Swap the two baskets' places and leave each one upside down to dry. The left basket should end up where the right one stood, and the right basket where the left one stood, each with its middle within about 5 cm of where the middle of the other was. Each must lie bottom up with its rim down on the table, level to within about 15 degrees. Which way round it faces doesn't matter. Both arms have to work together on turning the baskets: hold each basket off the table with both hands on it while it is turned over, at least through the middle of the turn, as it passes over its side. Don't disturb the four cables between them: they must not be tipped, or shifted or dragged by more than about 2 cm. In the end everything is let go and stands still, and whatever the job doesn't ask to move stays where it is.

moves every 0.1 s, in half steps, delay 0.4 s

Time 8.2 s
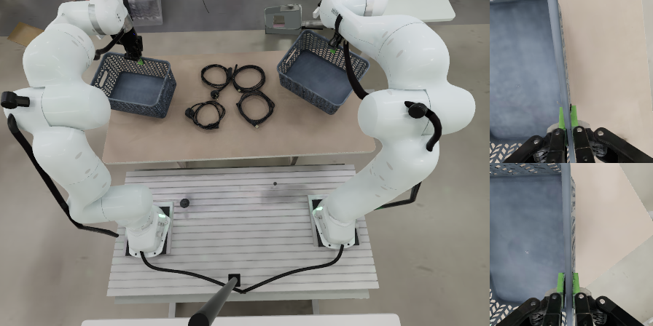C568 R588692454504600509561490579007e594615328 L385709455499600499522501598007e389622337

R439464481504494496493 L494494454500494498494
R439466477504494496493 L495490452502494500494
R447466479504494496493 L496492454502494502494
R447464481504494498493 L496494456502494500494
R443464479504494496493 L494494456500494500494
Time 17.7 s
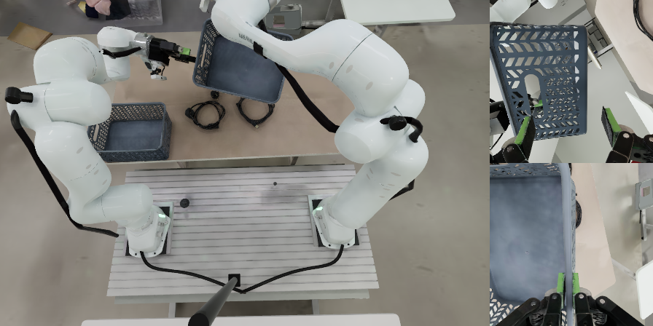C568 R502651433511594534527465589007e576617325 L455676431596500471513588545083e388625343

hold
L510498497502500498500
L522498493
L547498488504500498500
L557498487506498500500
L553498487506498500500
L537498490
L518500495
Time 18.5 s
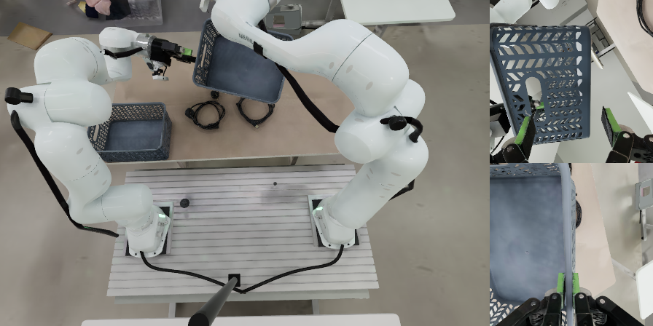C568 R502651433511594534527465589007e576617325 L459676429596500470515587546083e389625342

L516502497
L518500497
L522498495
L518498497
L514500497
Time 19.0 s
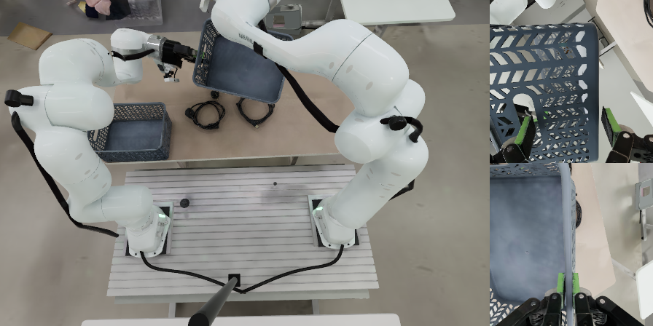C568 R502651433511594534527465589007e576617325 L469675426596501471514586549083e392623339

L512500499
L516500497
L512498499
L506500498
hold
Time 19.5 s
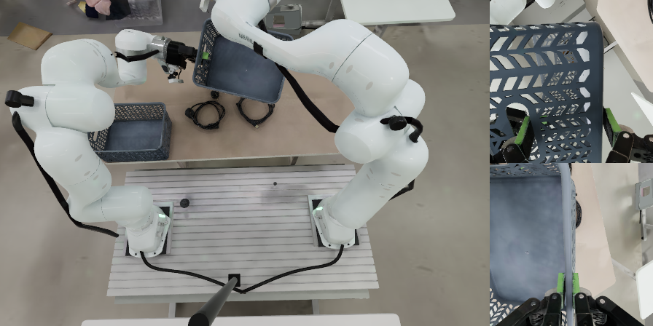C568 R502651433511594534527465589007e576617325 L473675425596501471514586549083e393622338

L500500500502498498460
L502498502502498498460
L502498502500500500460
L502496500500500500460
L502496500500500500460
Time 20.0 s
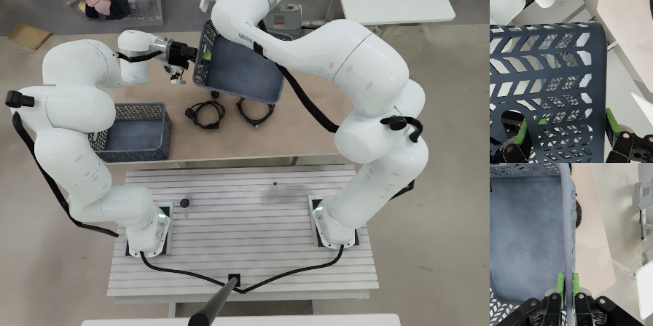C568 R502651433511594534527465589007e576617325 L475675425596501471514586550080e393622338

L502496500500500500460
hold
hold
hold
hold
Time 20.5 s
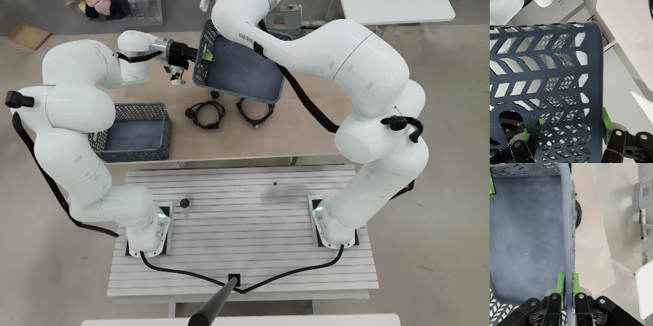C568 R502651433511593534527464589007e576617325 L475676425596501472514586550073e393622338

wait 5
R496494496506498498493 L502494500506502496490
R494486492512500495493 L502490502512502495490
R489474481524500491493 L500482504523502489490
R487466475531502490493 L500478506531502488490
R485464471537502490493 L498474506535502486490
R485466471537500490493 L500474506535502486490
R483470471537500488493 L500476508535502486490
R484472469537500488493 L500476506535502486490
R484472469537502488493 L498474506535502486490
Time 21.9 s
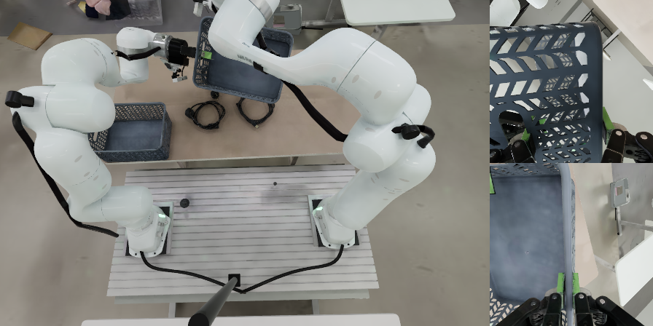C568 R500643428518583553524444579007e579615319 L475671426596500471520571567073e393622338

R484474467537500488493 L498472506535502486490
R486476469535500488493 L500472506535502486490
R486480469535500488493 L500472506535502486490
R484484467537502488493 L498474504535502486490
R484484467537502488493 L496472502535502488490
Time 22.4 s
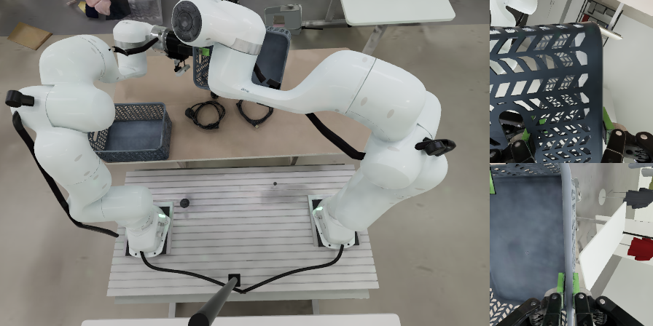C568 R496634421527558577516418556007e582613311 L474664428595498470528542586073e393623338

R484488469537500488493 L498472502535502488490
R485488471535500488493 L498472504535502488490
R484492469537500488493 L496474502535502486490
R481494471535500488493 L494474502533502486490
R483496473535500488493 L494474502535502486490
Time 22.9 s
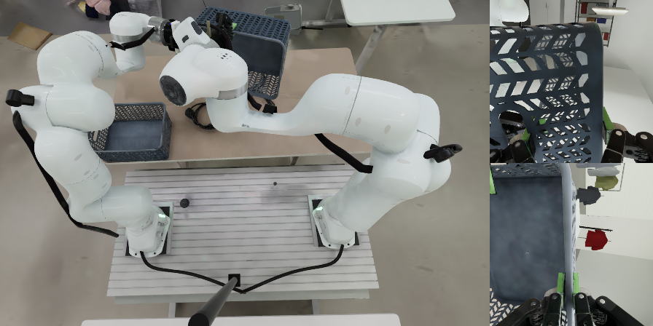C568 R493629413533529590507404529007e582613308 L474657430595497468532511594073e392623339

R485496473535500488493 L496472502535500488490
R485498473537500488493 L496472500535500488490
R483502475537500488493 L494474500535500488490
R483504477537502488493 L494474500535502486490
R485504479537502488493 L494474500535502486490
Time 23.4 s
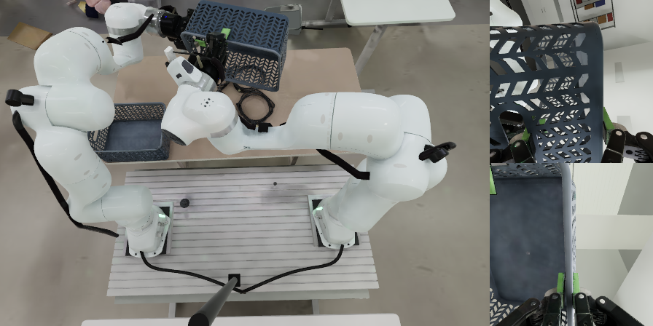C568 R489626404535492593494400493007e578614308 L473648430594497466532473591073e392623339

R487506481535500488493 L494474500533502488490
R487506483535500488493 L494474502533500488490
R487508483537500486493 L494474500535500488490
R487510483537500486493 L492474498535500486490
R489512487537500488493 L492476498535500488490
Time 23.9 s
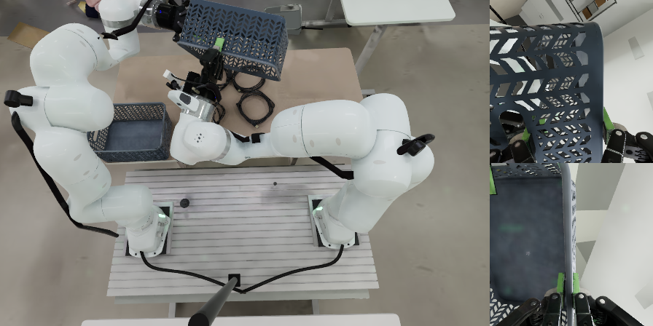C568 R485627398533461586483408464007e571616311 L472641429593497464528444578073e392623339

R489510489535500488493 L492474498533500488490
R488512491537500488493 L492474498535500488490
R490512493537500486493 L492476498535500486490
R490514495535500486493 L492478498535500486490
R490512495535500488493 L490478497533500488490
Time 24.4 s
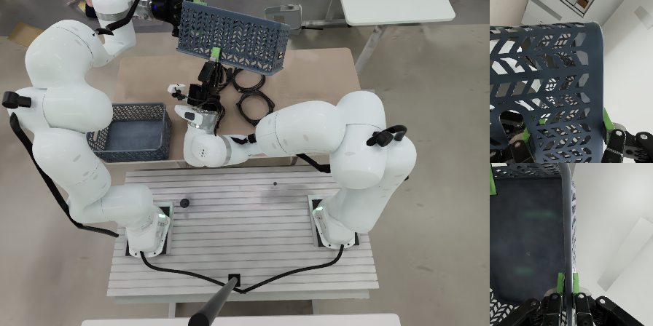C568 R482629393527429565472430434007e561621317 L471633428593499462520417552073e392622338

R492508498527500489493 L492484498525500489490
R494506498518500493493 L494490500516500493490
R494504498506500496540 L496490500510500495490
R496502496502500498540 L496488500510500495490
R494516492500500500540 L494478498516500493490
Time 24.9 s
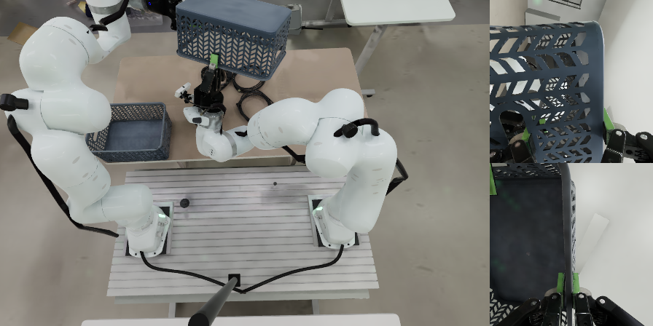C568 R481633392518410540466456417007e553626323 L469627426592501462510403524073e391621336

R501520488502502502533 L490482497518498493490
R501524488502502502525 L490482497514498493490
R500516492502502502517 L492488500510498493490
R502508496500500502509 L494492502508500494490
R502504496 L492498502506500496490
